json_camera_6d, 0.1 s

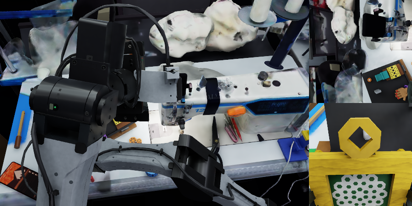R -269 118 788, -44 -14 89, 82 -46 34, 84. L -29 -49 517, 30 -20 93, 6 98 20, 98. Camera 820, 0 -58 -81
{"right": {"position": [-0.269, 0.118, 0.788], "rotation": [-0.362, -0.878, -0.313, 0.823, -0.459, 0.335], "gripper": 0.084}, "left": {"position": [-0.029, -0.049, 0.517], "rotation": [0.951, 0.002, -0.308, 0.061, 0.979, 0.195], "gripper": 0.098}}

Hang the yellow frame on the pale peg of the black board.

{"right": {"position": [-0.266, 0.119, 0.795], "rotation": [-0.371, -0.880, -0.296, 0.828, -0.458, 0.324], "gripper": 0.070}, "left": {"position": [-0.029, -0.048, 0.517], "rotation": [0.952, 0.002, -0.308, 0.061, 0.979, 0.194], "gripper": 0.098}}
